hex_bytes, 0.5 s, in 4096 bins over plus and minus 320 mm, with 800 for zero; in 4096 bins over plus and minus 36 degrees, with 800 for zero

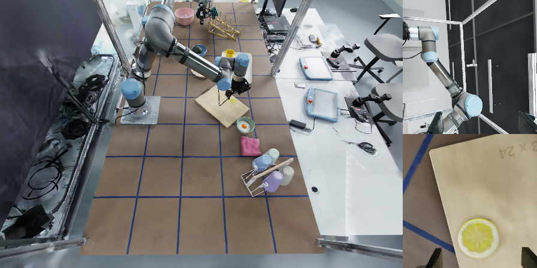R 236 946 836, 0 100 0, -86 0 -51, 88. L 10 714 1464, 9 -42 -90, -4 -91 42, 84. Camera 1010, 0 87 49, 100 -1 0

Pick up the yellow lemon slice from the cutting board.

7FE80185A800800800272800800800800800800097
